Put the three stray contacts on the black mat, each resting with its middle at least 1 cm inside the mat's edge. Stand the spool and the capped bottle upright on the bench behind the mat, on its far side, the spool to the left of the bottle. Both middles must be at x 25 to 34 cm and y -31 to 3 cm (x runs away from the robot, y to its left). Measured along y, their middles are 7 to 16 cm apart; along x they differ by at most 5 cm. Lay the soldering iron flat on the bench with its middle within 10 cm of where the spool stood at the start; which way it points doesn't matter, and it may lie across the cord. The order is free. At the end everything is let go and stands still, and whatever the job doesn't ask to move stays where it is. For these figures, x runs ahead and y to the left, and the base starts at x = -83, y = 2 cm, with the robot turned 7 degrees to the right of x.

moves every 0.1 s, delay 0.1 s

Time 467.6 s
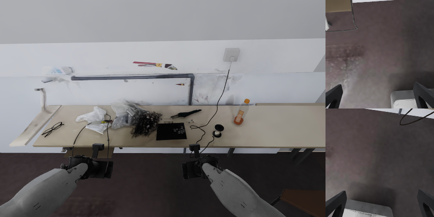C541 R538681348492590544599501515089e606644238 L430676345504589546600500493089e377610226 E500540

R490479500495499498500 L492477495494503501500
R490480501497499499500 L489474504
R494485502 L494484505e496480504
R498490503e500497502 L498495499e496490502
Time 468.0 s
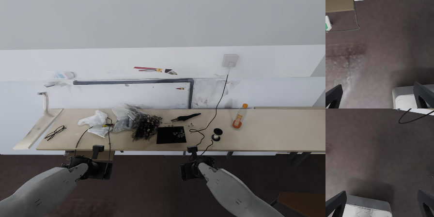C541 R532685348494591540599500515089e601644240 L423678345503591542599501490089e371607229 E500540

R499494502e503503502 L503501495
R499496502e504505502 L500499498e496501500
R498496502e504507502 L498497501e496503500
R498496501e504507502 Le496504500
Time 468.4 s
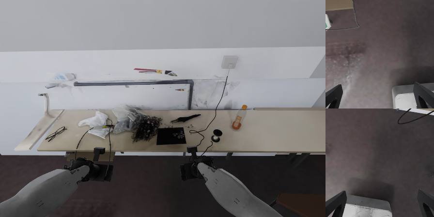C541 R539686348495591540599500514089e606643239 L431680344505591540599500489089e377606231 E500540

R499497501e505507501 Le496504500
R499498501e505507501 Le496504500
Re505508501 Le497505500
Re505508501 Le497505500
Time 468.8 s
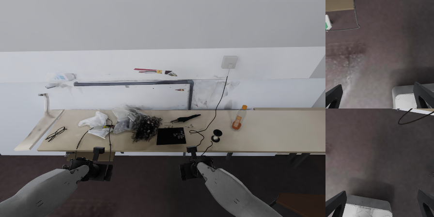C541 R538686348494591540599500515089e605643240 L431680344504591541599500489089e377606231 E500540

Re506508500 Le497505500
Re506508500 Le497505500
Re506508501 Le497505500
Re506508501 Le497505500
Re506508500 Le497505500
B505499499
B510498499
B514497500
B518496500
B519496500
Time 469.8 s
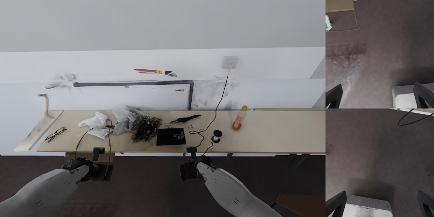C541 R538686349494591540599500515089e605643240 L431680345504591540599500489089e377606231 E500540

B519496500
B519496500
B519495500
B519495500
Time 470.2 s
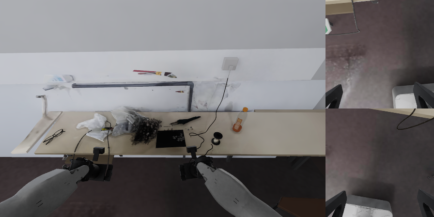C540 R538686352494591540599500516089e606643244 L430680346504591541600500490089e378605232 E500540

B519495500
B519495500
B519495500
B519495500
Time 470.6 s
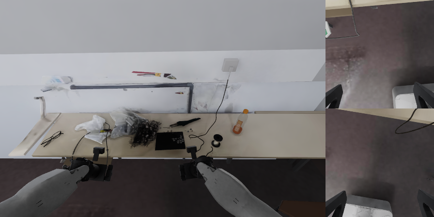C541 R531690348494591540599500515089e598647240 L423684344504591541599500489089e370610230 E500540

B519495500
B520495500
B520496500
B520496500
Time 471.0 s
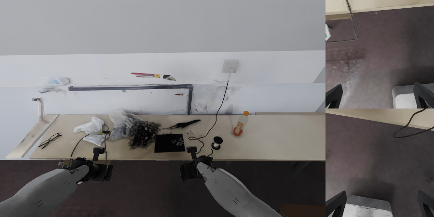C541 R536690349494591540599500515089e604647240 L428684344504591541599500490089e375610230 E500540

B519496500
B519495500
B519495500
B519495500
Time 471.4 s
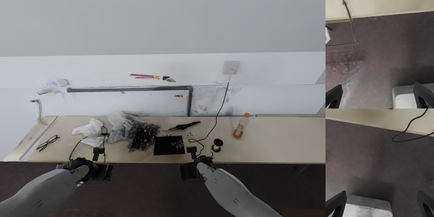C542 R534687347494591540599500516089e602645239 L427682342504591541599500490089e374607227 E500540

B519495500
B519495500
B519495500
B519495500
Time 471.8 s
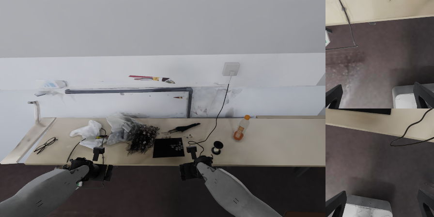C541 R533690347494591540599500514089e600648238 L426685344505591540599500488089e371610230 E500540

B519495500
B519495500
B519496500
B519496500
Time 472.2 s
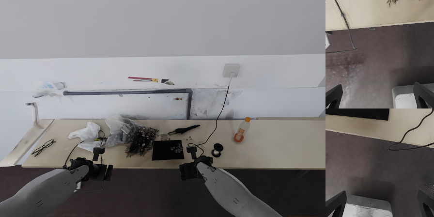C540 R533683352494591540599500516089e602641244 L426678346504591541600500490089e373603231 E500540

B520496500
B520495500
B520495500
B519495500
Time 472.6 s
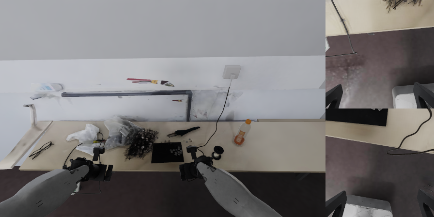C541 R534688349494591540599500516089e603645241 L427682344504591541600500490089e374607230 E500540

B519495500
B519495500
B519495500
B519495500
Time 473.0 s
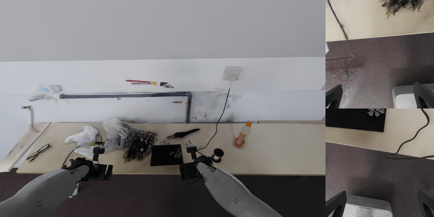C541 R532688348494591540599500515089e599645240 L424682344504591541599500490089e371607229 E500540

B519495500
B519495500
B519496500
B519496500
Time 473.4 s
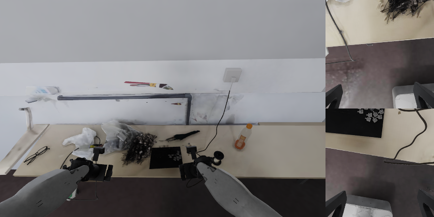C541 R534688354493591540599500517089e604646246 L427683347504591541600500491089e375608232 E500540

B519496500
B519495500
B519495500
B519495500
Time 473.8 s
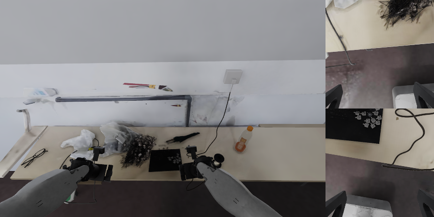C541 R533688348494591540599500515089e601645239 L426682343504591541599500489089e372608229 E500540

B519495500
B520495500
B520495500
B520495500
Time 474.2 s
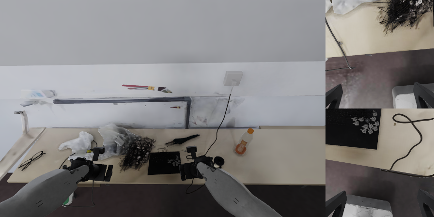C541 R534690351494591540599500516089e603647243 L427684346504591541600500490089e374609232 E500540

B519495500
B519496500
B519496500
B519496500
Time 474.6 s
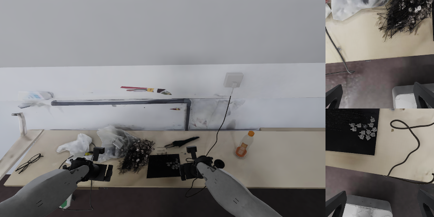C541 R533692353494591540599500515089e601649245 L425686348504591541599500490089e372611234 E500540

B519495500
B519495500
B519495500
B519495500
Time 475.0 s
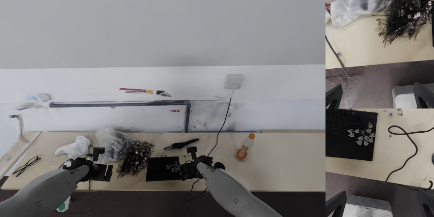C541 R536689348494591540599500515089e604647240 L429684343504591541599500490089e375609229 E500540

B519495500
B519495500
B519495500
B519495500
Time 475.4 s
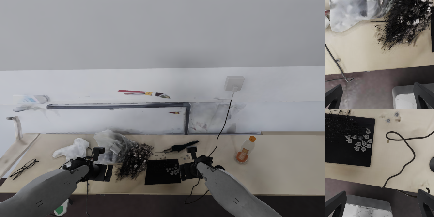C541 R532688348494591540599500515089e600645240 L425682344504591541599500490089e371608230 E500540

B519496500
B519496500
B519496500
B520495500
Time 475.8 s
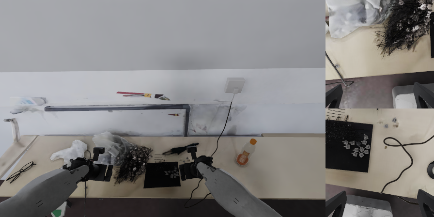C540 R536688348494591540599500516089e605646240 L429683343504591541600500490089e376608228 E500540

B520495500
B520495500
B519495500
B519495500
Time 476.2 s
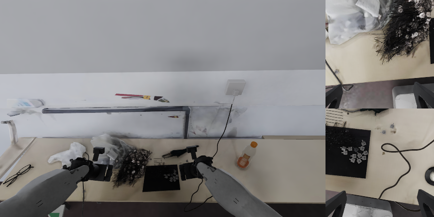C541 R535690351494591540599500516089e604647243 L428684346504591541599500490089e375609231 E500540

B519495500
B519495500
B519495500
B519495500
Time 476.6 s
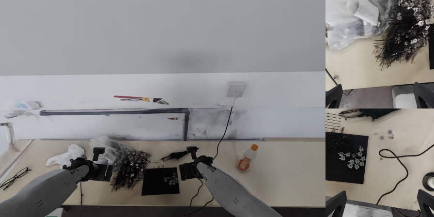C541 R537688348494591540599500515089e604645240 L429682343504591541599500490089e376607229 E500540

B519496500
B519496500
B519496500
B519495500
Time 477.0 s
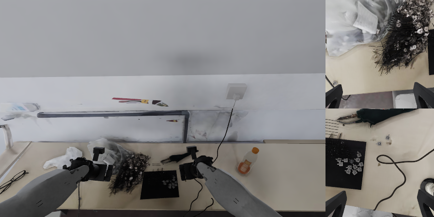C541 R534690350494591540599500516089e602647242 L426684345504591541599500490089e373610230 E500540

B519495500
B519495500
B520495500
B520495500
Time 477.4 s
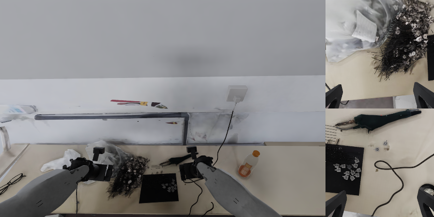C541 R535689350494591540599500516089e603646242 L428683345504591541600500490089e375609231 E500540

B520495500
B519495500
B519495500
B519495500
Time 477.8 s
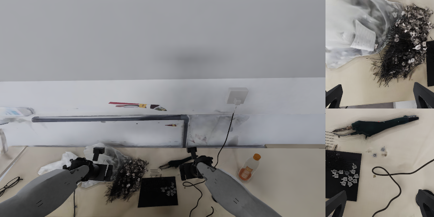C541 R533687351494591540599500516089e600645243 L425682346504591541599500490089e372607232 E500540

B519496500
B519496500
B519496500
B514496500
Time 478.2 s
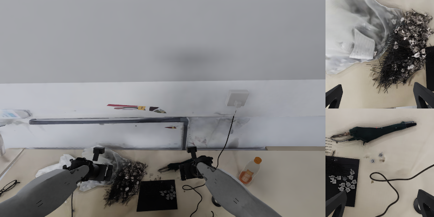C540 R532687351494591540599500515089e600644242 L425681347504591541599500490089e371607232 E500540

B510497500
B505498500
hold
hold
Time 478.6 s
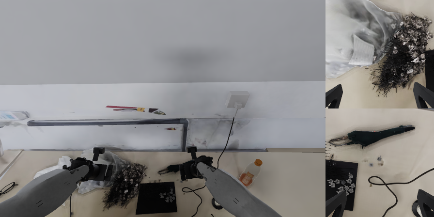C541 R535689348494591540599500515089e602646239 L428683344504591541599500489089e373608230 E500540

hold
R504500497 L493500495500505500500
R508501495501499500500 L486502491500510500500
R511502494e531485504 L471503486500514502490
R515503492502499500500e538481506 L465502485500517502490e476455496
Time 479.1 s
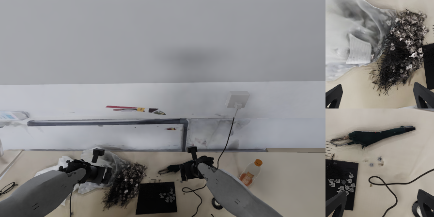C541 R536690346493591541599501515089e607644238 L426684341512591540597498475084e370602228 E500540

R523502493503498499500 L462503484500518502489e478455496
R529499495505499499500 L460498488501518502494
R528503489504498500500e540479494 L461495492502517503490
R526508483503498501500e542476493 L465499487500517502493
